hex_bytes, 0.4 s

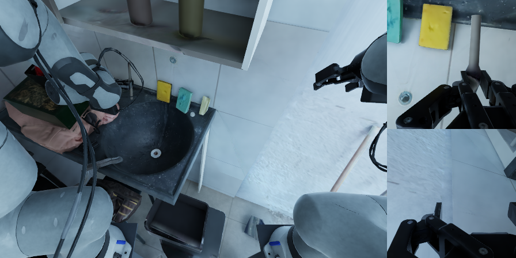R 395 347 437, -2 88 47, -100 -3 3, 88. L -276 555 711, 38 49 79, -92 11 38, 21. Camera 888, 2 78 63, 100 -2 0

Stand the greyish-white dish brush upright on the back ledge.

800800800800800800000849893CC17D179F7DFFF4
